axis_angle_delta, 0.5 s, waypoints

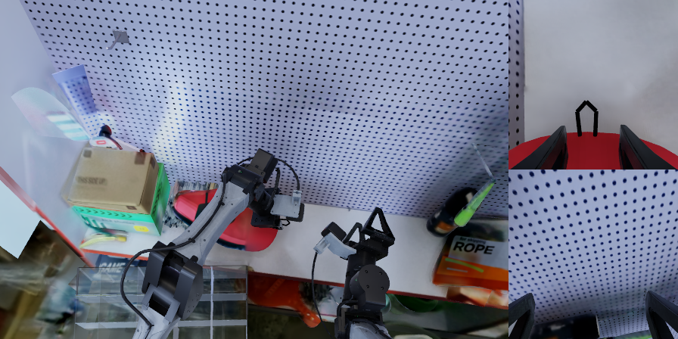R 372 -312 209, 95 -32 6, -11 -16 98, 92. L 442 -125 92, 2 -54 -84, -97 20 -15, 41. Camera 17 -12 886, 60 -5 -80, -3 -100 4

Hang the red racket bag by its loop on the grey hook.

right position: 0.0 0.0 0.0; gripper: 9.2
left position: 0.5 -1.3 -1.8; rotation: 0.10 -0.19 0.98 1.4; gripper: 4.1
